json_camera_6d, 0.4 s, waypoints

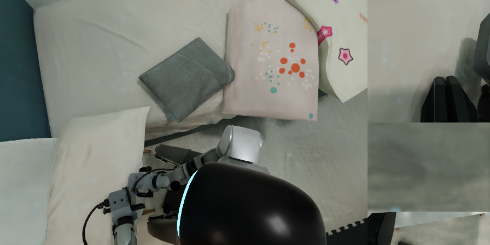R -190 242 725, -82 18 55, 3 -93 36, 78. L -207 234 627, -25 -60 76, 97 -18 19, 0. Camera 1261, 0 -30 -95
{"right": {"position": [-0.190, 0.242, 0.725], "rotation": [-0.576, -0.315, -0.754, 0.033, -0.931, 0.364], "gripper": 0.078}, "left": {"position": [-0.207, 0.234, 0.627], "rotation": [-0.022, -0.780, -0.626, 0.967, -0.176, 0.185], "gripper": 0.000}}

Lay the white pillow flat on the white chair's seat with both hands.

{"right": {"position": [-0.190, 0.262, 0.721], "rotation": [-0.572, -0.291, -0.767, -0.012, -0.932, 0.362], "gripper": 0.078}, "left": {"position": [-0.205, 0.253, 0.642], "rotation": [-0.057, -0.806, -0.589, 0.966, -0.193, 0.171], "gripper": 0.000}}
